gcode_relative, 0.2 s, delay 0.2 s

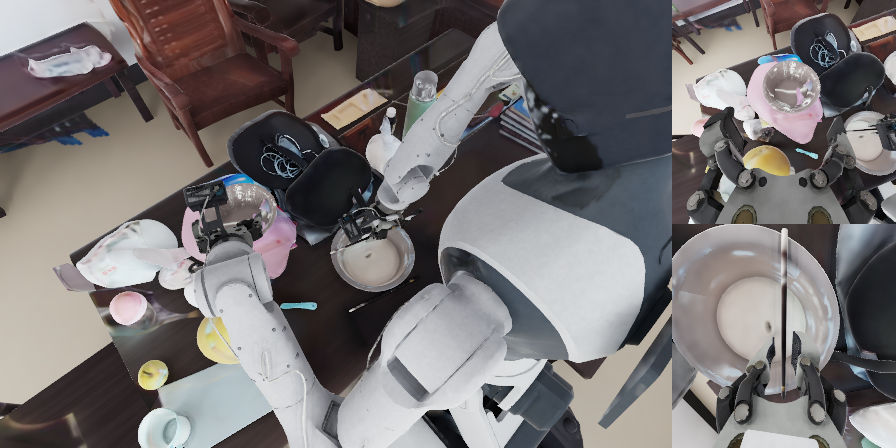R 321 32 79, 9 33 -94, 97 -26 0, 22. L 443 335 336, 77 -27 -57, -36 -93 -3, 115. Camera 15 410 982, 38 -33 -87, -65 -76 0

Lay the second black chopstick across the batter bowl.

T1 G91 G1 X3.3 Y-9.8 Z25.6 A0.6 B1.6 C-3.9 S24.4
T2 G91 G1 X-20.4 Y-9.4 Z-18.3 A2.2 B2.3 C-6.0 S99.5
